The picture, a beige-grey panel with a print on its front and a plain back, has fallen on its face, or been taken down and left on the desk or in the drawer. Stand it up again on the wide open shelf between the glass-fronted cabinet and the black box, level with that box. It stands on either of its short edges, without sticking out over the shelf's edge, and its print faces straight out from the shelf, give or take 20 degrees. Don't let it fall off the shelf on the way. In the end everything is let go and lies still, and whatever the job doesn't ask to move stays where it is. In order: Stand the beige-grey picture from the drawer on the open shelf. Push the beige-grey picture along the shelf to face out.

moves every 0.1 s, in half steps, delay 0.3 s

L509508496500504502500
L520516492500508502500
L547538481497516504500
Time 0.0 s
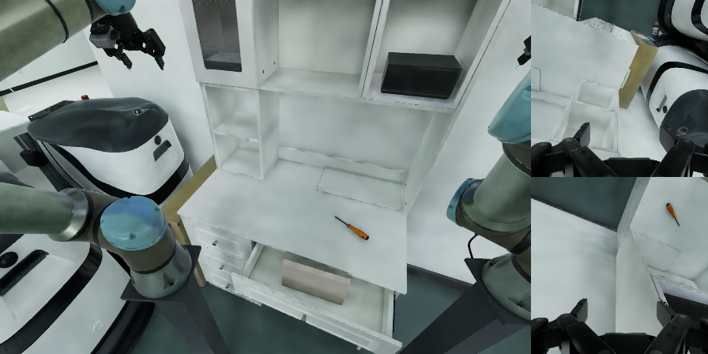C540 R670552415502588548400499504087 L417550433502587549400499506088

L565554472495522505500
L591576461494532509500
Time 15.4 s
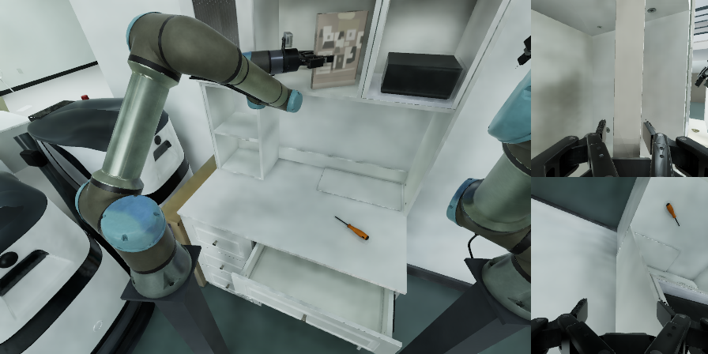C540 R670552415502588548400499504087 L559561489599499517517499401050

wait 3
L496508501499496504538
L491518502498492508538
L483536505494484519537
L478550506491478527525
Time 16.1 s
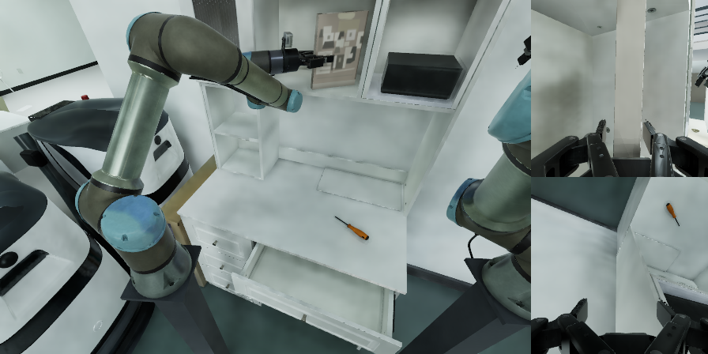C540 R670552415502588548400499504087 L559561489599500517517499401050

L472560507490472533512
L470562508489472535500
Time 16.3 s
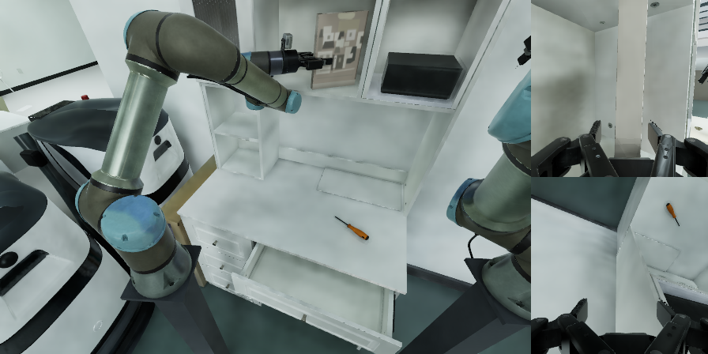C540 R670552415502588548400499504087 L558563489598503520520498402069

L470562508489472535500
L470560508490472533500
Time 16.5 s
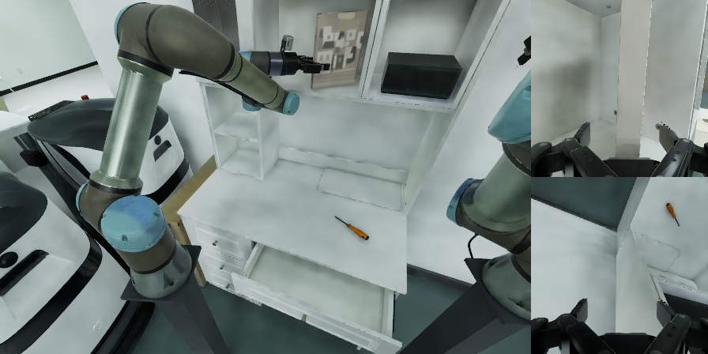C540 R670552415502588548400499504087 L555568490595513527528497404087

L478548510493478525500
L483534515494484519500
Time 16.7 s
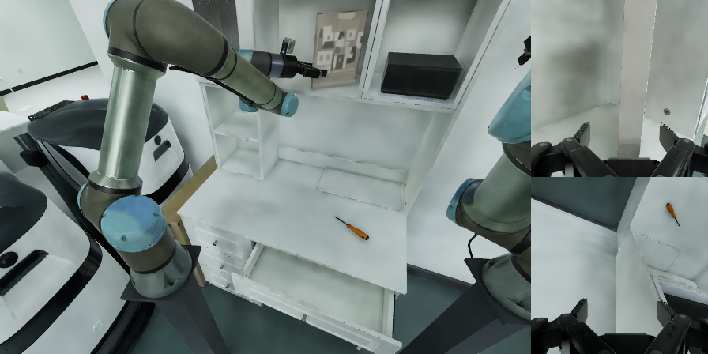C540 R670552415502588548400499504087 L553574491590524535537498407087

L495516527498490510500
L501504537499492504500
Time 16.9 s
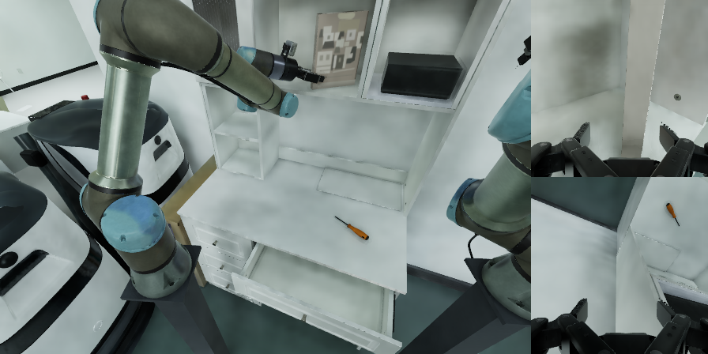C540 R670552415502588548400499504087 L550580492584535542545499411087

L505498546500494500500
L503502547500494500500
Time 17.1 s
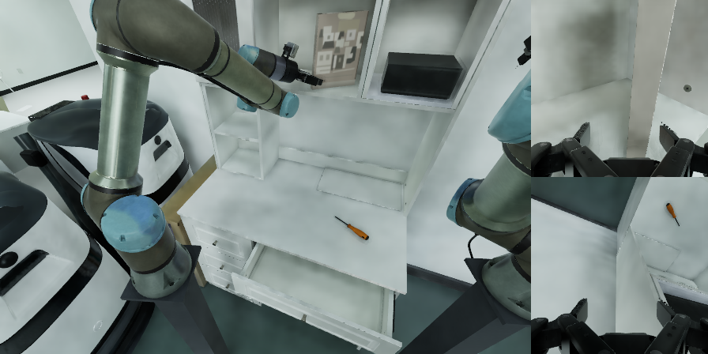C540 R670552415502588548400499504087 L548583493580540545549500413087

L503504547500494500500
L503504547
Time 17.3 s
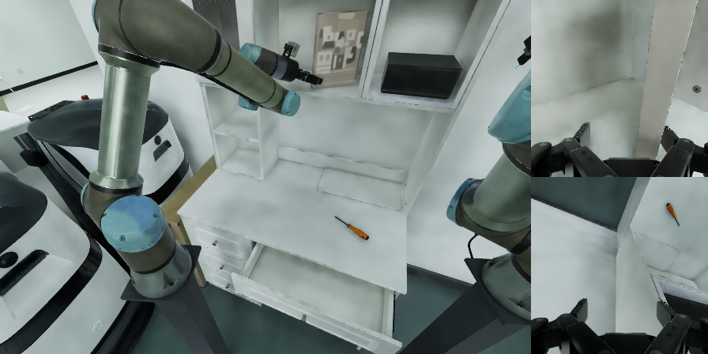C540 R670552415502588548400499504087 L549583497579540547551500414088

L503504547500494500500
L505502548500494500500
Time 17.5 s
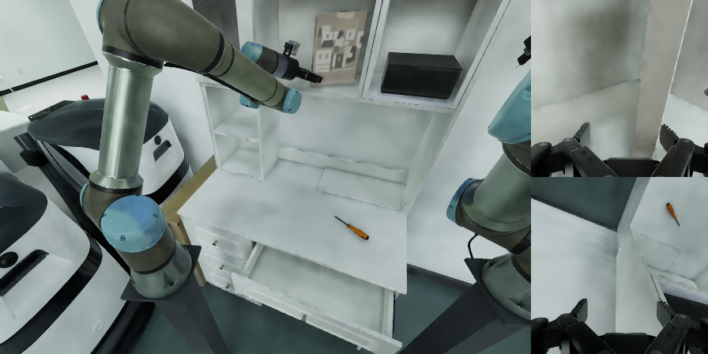C540 R670552415502588548400499504087 L549583502578540549553500415088

L505502548500494502500
L503502547500494502500
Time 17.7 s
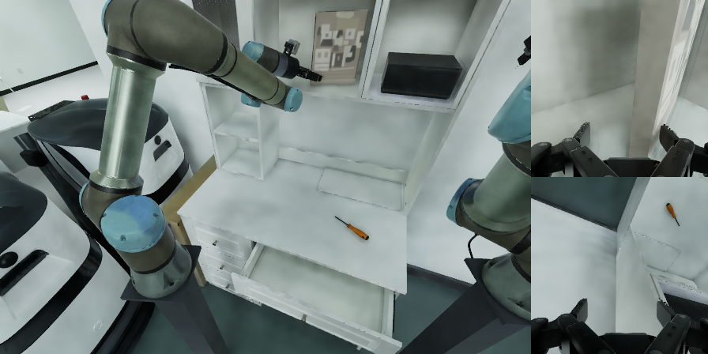C540 R670552415502588548400499504087 L549583505577540550554500416088

L502504541
L501504537500496500500
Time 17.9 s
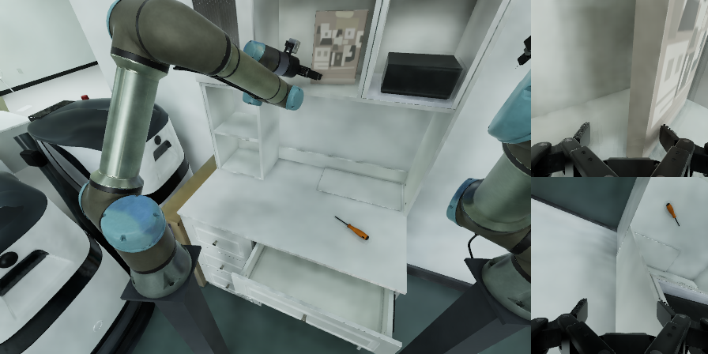C540 R670552415502588548400499504087 L550583510576540551556500417088

L502504523
L500502508
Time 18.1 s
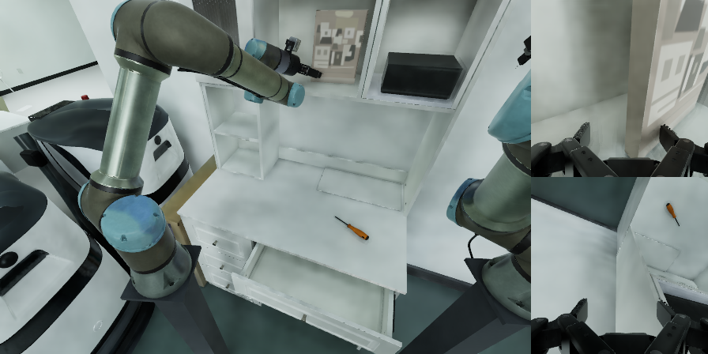C540 R670552415502588548400499504087 L550583515575540553557501418088

L500504500
hold
